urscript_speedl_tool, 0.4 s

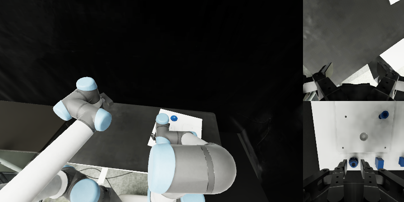R 83 920 483, 0 100 0, 95 0 -30, 27. L -273 657 472, 0 100 3, 71 2 -70, 85. Camera 964, 2 71 70, 100 -3 0

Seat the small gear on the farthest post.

speedl(in_tool([0.000, -0.002, 0.006, 0.00, 0.00, 0.00]), a=5) # right
rq_move(173) # right
speedl(in_tool([0.000, 0.000, 0.000, 0.00, 0.00, 0.00]), a=5) # left
rq_move(0) # left
